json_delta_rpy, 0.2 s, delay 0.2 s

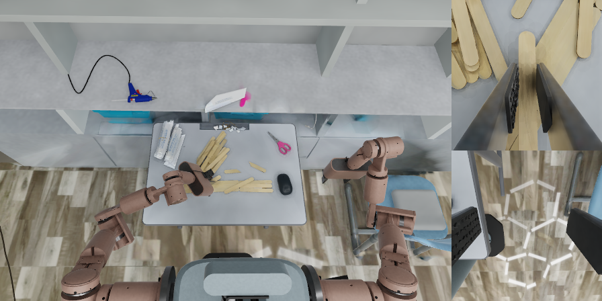R 432 -424 133, 3 0 -100, -1 -100 0, 82. L 460 88 40, 24 -39 -89, -85 -53 0, 15. Camera 27 51 1311, 42 -2 -91, -1 -100 2

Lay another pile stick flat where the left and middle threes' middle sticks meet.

{"left": {"position": {"x": -0.1, "y": 1.7, "z": -7.1}, "rotation": {"roll": 0.2, "pitch": 0.0, "yaw": 0.1}, "grip": 0.17}}
